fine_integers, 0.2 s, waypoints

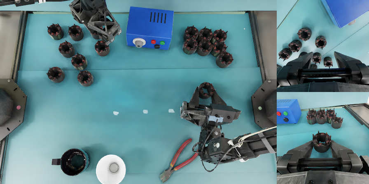R 57 -212 38, 95 -12 -29, -13 -99 -2, 44. L 220 120 110, 2 -3 -100, -63 -77 1, 63. Camera -129 3 677, 28 0 -96, 0 -100 0
5671,-21156,3791,24718,-1787,18321,4382,21998,11960,11005,29355,-10500,441,6326

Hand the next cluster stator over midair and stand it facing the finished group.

5840,-22006,2300,24267,-2123,18018,2050,22173,12790,8741,29759,-9797,111,6420
